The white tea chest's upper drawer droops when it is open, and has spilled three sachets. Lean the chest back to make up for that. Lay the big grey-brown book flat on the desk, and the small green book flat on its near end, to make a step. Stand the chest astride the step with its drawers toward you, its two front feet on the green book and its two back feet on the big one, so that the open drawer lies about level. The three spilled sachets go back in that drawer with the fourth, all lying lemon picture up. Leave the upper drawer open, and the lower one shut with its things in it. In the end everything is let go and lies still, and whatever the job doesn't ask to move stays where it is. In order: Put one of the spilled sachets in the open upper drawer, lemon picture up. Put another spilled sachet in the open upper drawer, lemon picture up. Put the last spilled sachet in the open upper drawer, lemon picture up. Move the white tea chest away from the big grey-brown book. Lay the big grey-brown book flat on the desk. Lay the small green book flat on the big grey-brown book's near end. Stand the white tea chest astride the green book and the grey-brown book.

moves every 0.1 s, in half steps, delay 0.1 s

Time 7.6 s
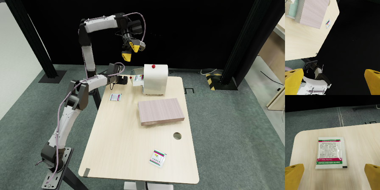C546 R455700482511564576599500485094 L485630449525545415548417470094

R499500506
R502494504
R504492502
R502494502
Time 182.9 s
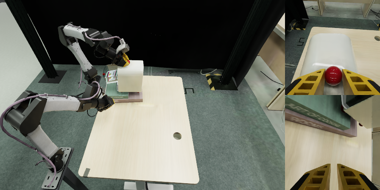C546 R456687409552566555574434509008 L479641452581558504505499400024

L512516503499502508490
L526522502499502514490
L538524499500504518490
L538524497500504518490
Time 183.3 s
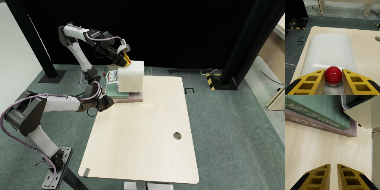C546 R456687409552566555574434509008 L482642453579561504506499400024

L532522495499506516490
L518516494499506512490
L514514495499506512490
L514514495499506512490
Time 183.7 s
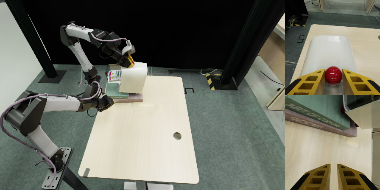C546 R456687409552566555574434509008 L486644453576564505506500400024

L518516494497506514490
L518516496497506514490
L518516496497506512490
L514514495497506512490
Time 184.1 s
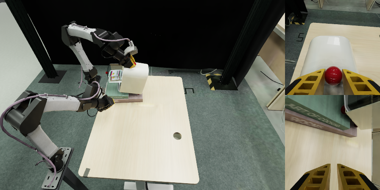C546 R456687409552566555574434509008 L489645453574567505506500400024

L508512495497506510490
L504512496497506508490
L502512496497506508490
L502512496499506508490
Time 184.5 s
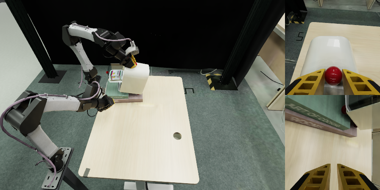C546 R456687409552566555574434509008 L490645453573568504506500400024

L502512496499506508490
L499510494499504506490
L497510494499504506490
L497510494498504504490
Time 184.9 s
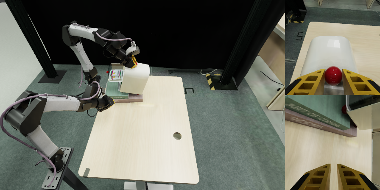C546 R456687409552566555574434509008 L490645453573569504506500400024

L498508496
L496508496
L498508496
L498508496
L496508496
L498508496
L498508496
L498508496
L498508496
L498508496
L498508498
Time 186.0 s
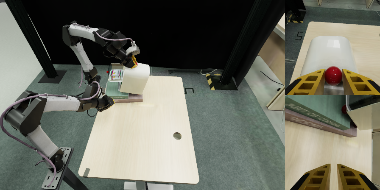C546 R456687409552566555574434509008 L490645453572569503505499400024

L498506498
L498506498
L498506498
L498506500
L498506500
L498506500
L498506500500500502540
L498506500500500502540
L498504500500500502540
L499502508504494500532
L499502512504492500525
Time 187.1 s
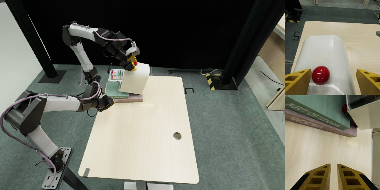C546 R456687409552566555574434509008 L490646451572570498500497400084

L501502516504490500509
L501502516504490500500
L500502518504490500500
L499502514504490500500
L501502514504492500500
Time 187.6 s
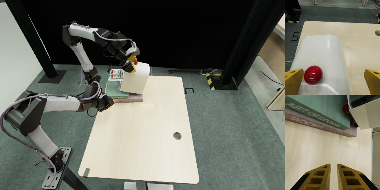C546 R456687409552566555574434509008 L490646451572570499501498400093

L501500512502492500500
L501502508
hold
L478470502
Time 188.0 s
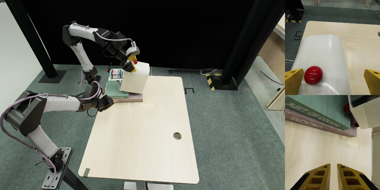C546 R456687409552566555574434509008 L490646452572569502504499400093

L452438500
L432408504
L424382504493502489500
L426358508488502477500
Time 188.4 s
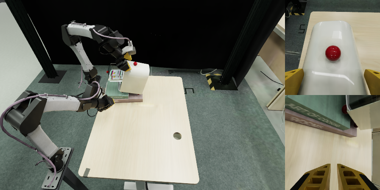C546 R456687409552566555574434509008 L478643455562578507504505400093

L423348515488502473500
L419356521488500475500
L422366523490500477500
L453400514490500477500
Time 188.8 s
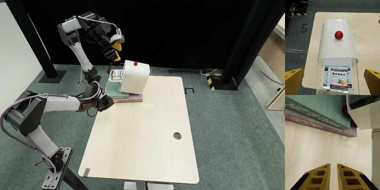C546 R456687409552566555574434509008 L463625458564577506504505400093

L482430506488500477500
L498456502490500483500
L500462500493502485500
L498462500495502486500
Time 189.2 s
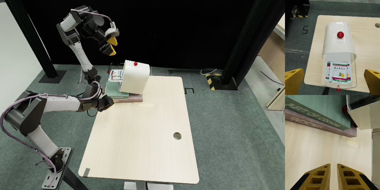C546 R456687409552566555574434509008 L461621459567574505506502400093

L498462500495504486500
L498468500495504488500
L498482500497502492500
L500488498497502494500
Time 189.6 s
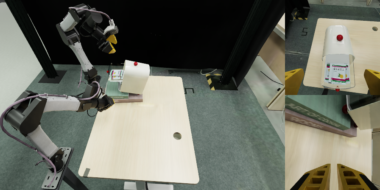C546 R456687409552566555574434509008 L461618459570571504505500400093

L502492498
L502496498
hold
hold
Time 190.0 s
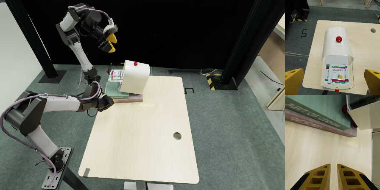C546 R456687409552566555574434509008 L461617459571570503505499400093

hold
R500500500500500500540
R500500500500500500540
R500500500500500500540
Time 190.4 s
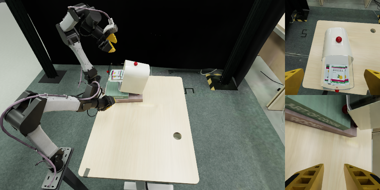C546 R456687409552566555574434509048 L461617459571570503505499400093

R500500500500500500540
R500500500500500500534
R500500500500500500514
hold
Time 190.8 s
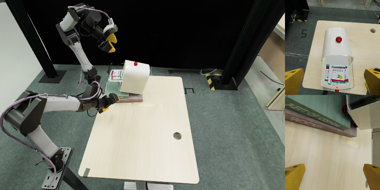C546 R456687409552566555574434509093 L461617459571570503505499400093

hold
hold
hold
hold
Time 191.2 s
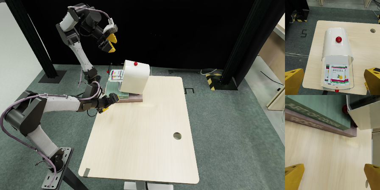C546 R456687409552566555574434509093 L461617459571570503505499400093

hold
hold
hold
hold
